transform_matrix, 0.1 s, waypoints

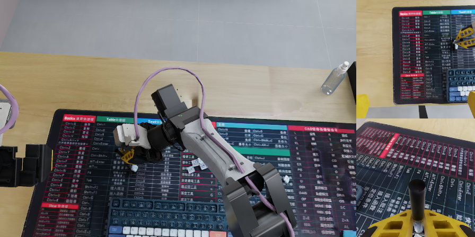R 379 140 78, -23 81 -54, 95 31 5, 9. L 271 291 313, 47 -2 -88, 0 -100 2, 94. Camera 75 0 852, 47 2 -88, 6 -100 1
right matrix: -0.206 0.950 -0.234 0.379 0.503 0.308 0.808 0.140 0.839 0.049 -0.541 0.078; gripper: 0.009
left matrix: 0.881 0.002 0.473 0.271 0.012 -1.000 -0.018 0.291 0.473 0.022 -0.881 0.313; gripper: 0.094

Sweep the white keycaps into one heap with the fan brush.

right matrix: -0.152 0.954 -0.260 0.383 0.587 0.299 0.753 0.080 0.795 -0.038 -0.605 0.068; gripper: 0.000
left matrix: 0.881 0.002 0.473 0.270 0.012 -1.000 -0.019 0.290 0.473 0.022 -0.881 0.313
